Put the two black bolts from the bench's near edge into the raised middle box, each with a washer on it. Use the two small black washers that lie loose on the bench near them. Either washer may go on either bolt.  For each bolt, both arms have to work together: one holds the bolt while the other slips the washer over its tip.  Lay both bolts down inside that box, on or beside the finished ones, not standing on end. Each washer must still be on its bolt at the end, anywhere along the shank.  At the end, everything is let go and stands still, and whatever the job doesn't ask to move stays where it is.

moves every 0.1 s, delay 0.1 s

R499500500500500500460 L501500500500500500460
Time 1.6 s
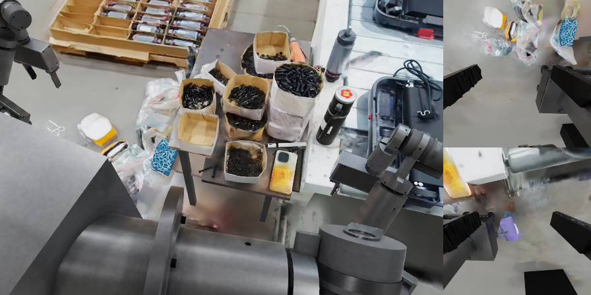C558 R591732351497600497592501460096e577713300 L346729463498600496592501461096e323713418

R499500501500500500460 L501500499500500500460
R499500501500500500460 L501500499500500500460
R500500500500500500461 L500500500500500500460
R500500500500500500479 L500500500500500500478
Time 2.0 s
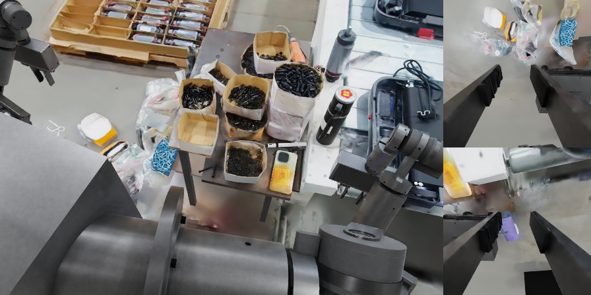C558 R591732352497600498592501460021e577713300 L346729462498600497592501461021e324713418

hold
hold
hold
L507502500499501500500e503500500
L527506498498505499500e513499500
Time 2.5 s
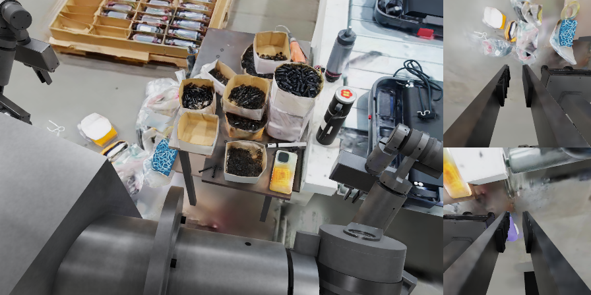C558 R591732352497600498592501460017e577713300 L347729462498600496592501461017e326712418

L554510495497510497500e526497499
L579514489496514496500e538495499
L599515480495518496500e548491498
L613513469495521496500e557486497
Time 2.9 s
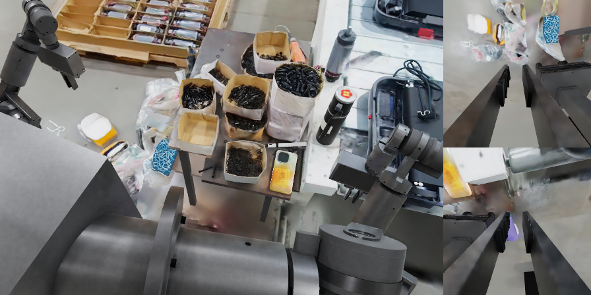C558 R591732352497600498592501460017e577713300 L380735458502600490582493443017e340709418

L621510457495521497500e562481495
L621507444496521498500e566475492
L615504435498521498500e566470487
L606501431500520499500e564466484
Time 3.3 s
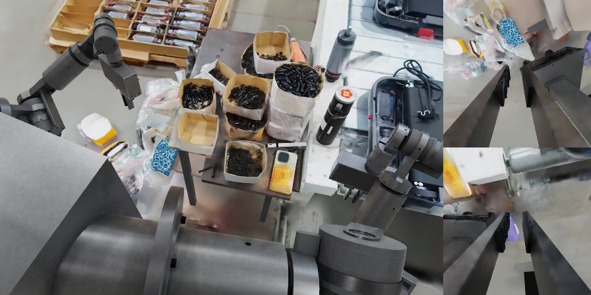C558 R591732352497600498592501460017e577713300 L432739435502599484559486421017e366699414

L593499431502517500500e561462481
L578497436504514500500e555460477
L565496445506511500500e548460476
L553496456508508500500e541462475
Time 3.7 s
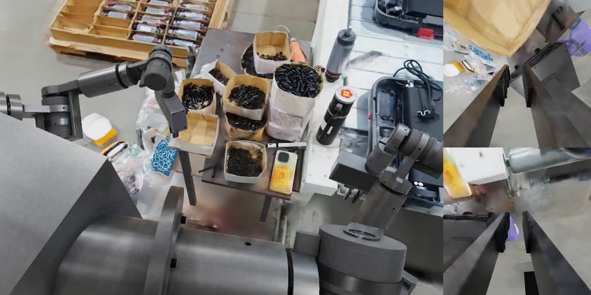C558 R591732352497600498592501460017e577713300 L467739407499599489540490409017e390684405

L542495467508505499500e533466476
L533494477507503499500e525472480
L523494486505502499500e518478484
L513496493503501499500e510488491
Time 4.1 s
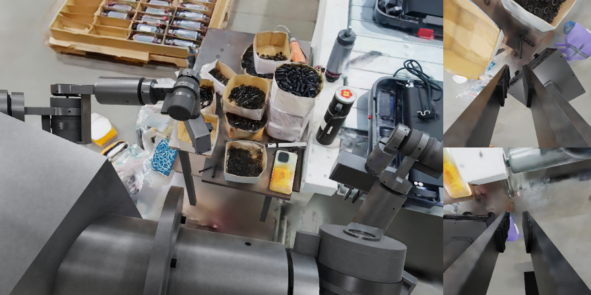C558 R591732352497600498592501460017e577713300 L481737397500600499535499406017e401672398

L504499497e504495496
hold
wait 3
L500519497e500502496
L497559493499497501500e497511487
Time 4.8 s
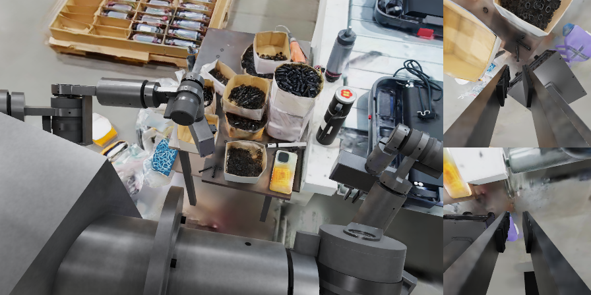C558 R591732352497600498592501460017e577713300 L483740395501600500535500406017e402672394

L491586494500494501500e495517480
L490569498501495500500e495515484
L493529500e498506493
L498505500
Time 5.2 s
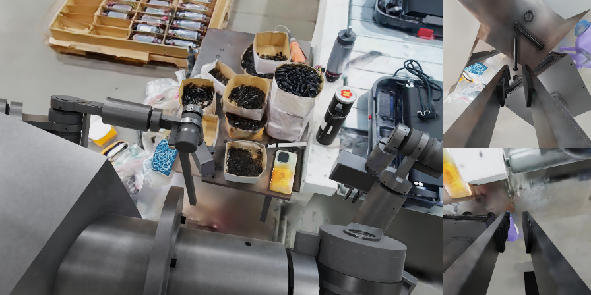C558 R591732352497600498592501460017e577713300 L480765394500600500541500409017e401676390

hold
hold
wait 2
L500503499e502497499
L500510498e505493498
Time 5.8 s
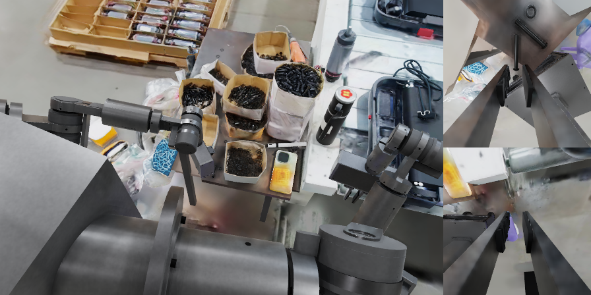C558 R591732352497600498592501460017e577713300 L480766393500600500541500409017e401676389

L500514500e507490498
L500511504e506490498
L499504504e504494498
hold
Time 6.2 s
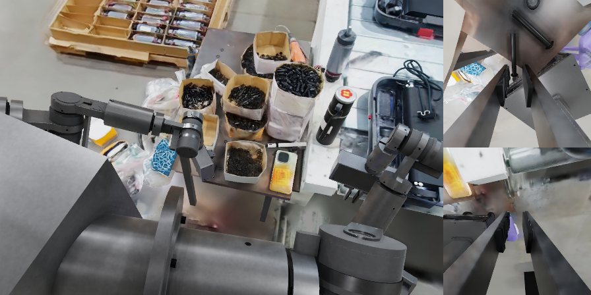C558 R591732352497600498592501460017e577713300 L480770394500600500541500409017e402674389

Le502497498
Le503496498
Le503496498
Le503496498
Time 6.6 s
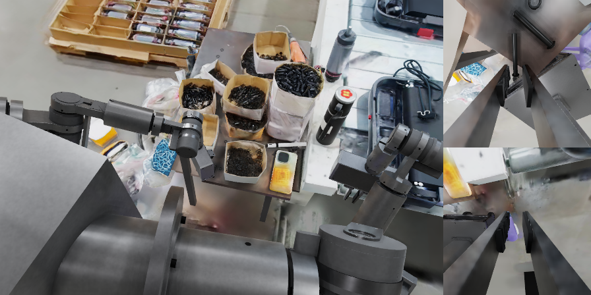C558 R591732352497600498592501460017e577713300 L480770394500600500541500409017e402674389

Le503496497
L500500500500500500491e503497495
L500500500500500500491e503497495
Le503496497
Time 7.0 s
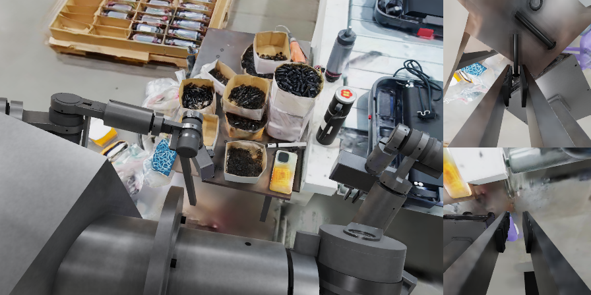C558 R591732352497600498592501460017e577713300 L480770394500600500541500409009e402675389

Le503496498
Le503496498
Le503496498
Le503496498
Le503496498
Le503496498
Le501498498
L501498501500502500500e498501505
L501495503500504498500e494505515
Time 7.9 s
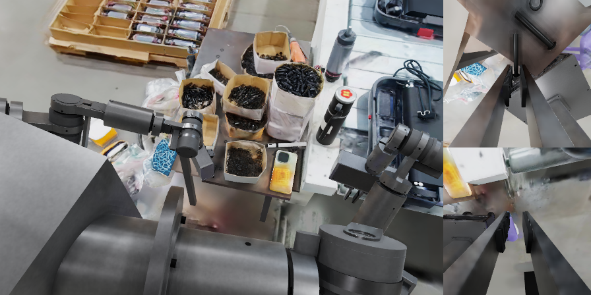C558 R591732352497600498592501460017e577713300 L480770394500600500540499408009e401676391

L501491508501505497500e486511526
L500487510500504496500e483512530
L499481514502504494500e479513534
L498476516502504492500e475514536
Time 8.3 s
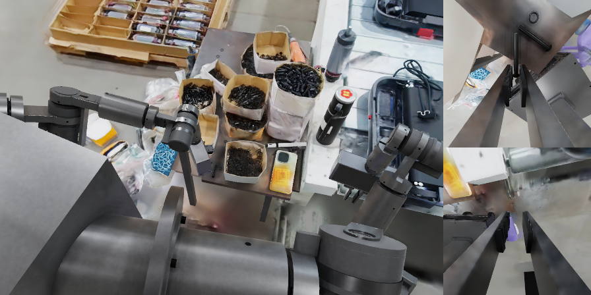C558 R591732352497600498592501460017e577713300 L481764398507600502533499406009e395679401

L497472519503504491500e475512535
L496469520503503491500e476509532
L495469520503502492500e477507527
L495471519503501492500e480506522
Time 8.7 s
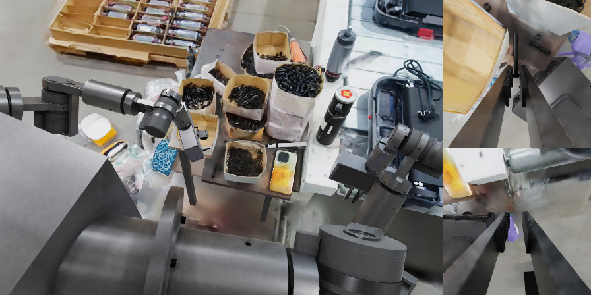C558 R591732352497600498592501460017e577713300 L479751406520598505528500404009e385683414

L496477515503501494500e483504517
L497487509502500496500e490502510
L499495503e496501504
hold
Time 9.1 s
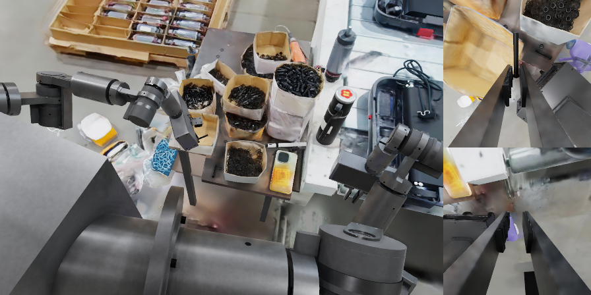C558 R591732352497600498592501460017e577713300 L478744410527596508527501404009e380685420

hold
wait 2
L501501502e499500501
L504502506500500497500e496502503
L509504513501500493500e490505505
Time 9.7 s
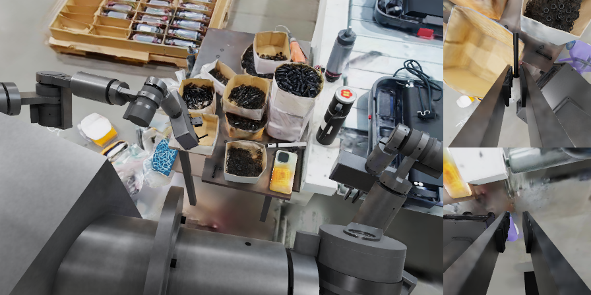C558 R591732352497600498592501460017e577713300 L479745411529595508528500404009e378686421

L512507519502500491500e486508507
L514508524502501489500e482509509
L514507529503502487500e477511510
L513506532505502485500e473512511
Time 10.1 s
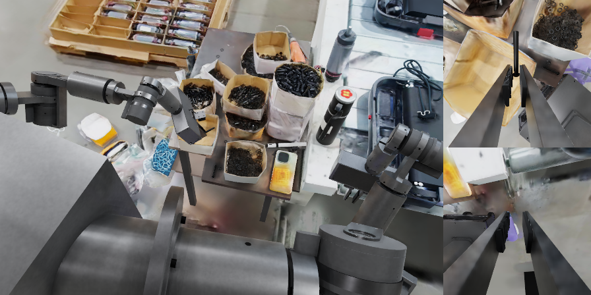C558 R591732352497600498592501460017e577713300 L486747421545588511526498403009e371689424

L512504532505503484500e470512512
L509501532506504483500e468512512
L505499530507506483500e466512511
L500497526507507484500e465511510
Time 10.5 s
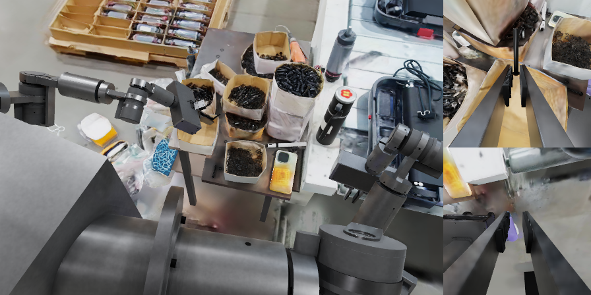C558 R591732352497600498592501460017e577713300 L491747434568572514519501402009e358694429

L496495522508508484500e464509510
L492494516509509485500e464508509
L488494510508510487500e465507507
L485494505507511488500e467505506
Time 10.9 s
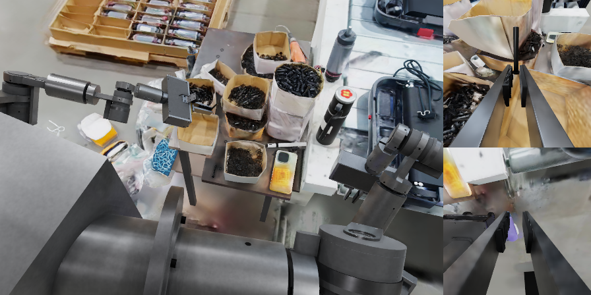C558 R591732352497600498592501460017e577713300 L488743441585552511506510401009e343697433

L483494501507510490500e469503506
L482496497506510491500e472502505
L483497494505509493500e475502503
L484498494505507495500e480501502
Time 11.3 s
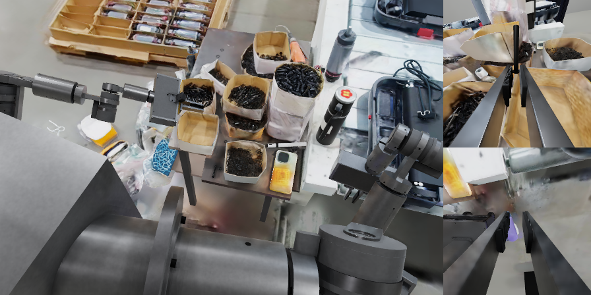C558 R591732352497600498592501460017e577713300 L482740439592539501493519402009e332699435

L488498494503506496500e485500502
L492501497501503498500e492500501
L497500500e497500500
hold
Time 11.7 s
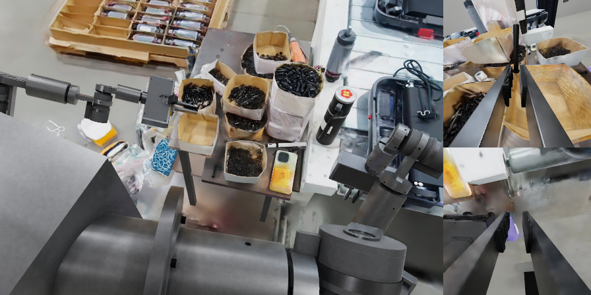C558 R591732352497600498592501460017e577713300 L478740438594535497489522403009e327699435

hold
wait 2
R496502503500498500500e498500502
R485507513500490502500e491501507
R469514526500480503500e482502514
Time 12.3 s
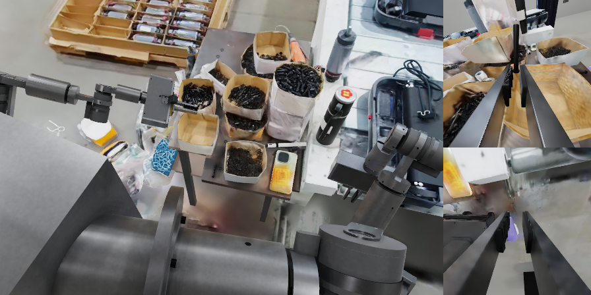C558 R588733354496600497594502466017e574713302 L478740438594535497489522403009e327699435

R453519537500472504500e474502520
R438521544500465504500e467500525
R426522547501459504500e462499527
R416521547502456504500e458496528
